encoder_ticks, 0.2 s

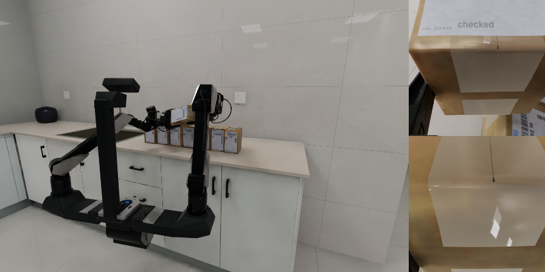R joints -1 102 -86 27 67 72, 369 -198 229, 33 91 -25, -44 -8 -89, 83. L joints -34 147 -121 -46 -63 51, 405 -125 203, -16 -97 17, -43 -9 -90, 82. Camera -737 -523 371, 95 20 -22, 21 -98 0
2031,3208,1066,2350,2814,2872,83,1657,3722,668,1521,1335,2625,82

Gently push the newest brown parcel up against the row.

2031,3208,1067,2348,2814,2872,106,1656,3720,669,1524,1338,2628,62
